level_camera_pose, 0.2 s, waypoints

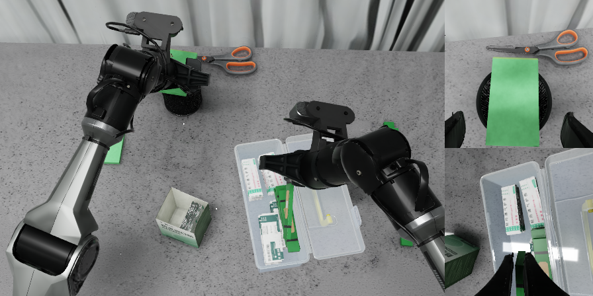R 99 704 309, -32 89 32, 94 33 1, 6. L -112 695 515, 12 75 65, 98 0 -19, 75. Camera 859, -2 89 45, 100 2 0
R525676327468589532594533501006 L472674379512575565598500481075

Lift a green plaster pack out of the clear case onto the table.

R532675328467589533594535498000 L472674379512575565598501481074
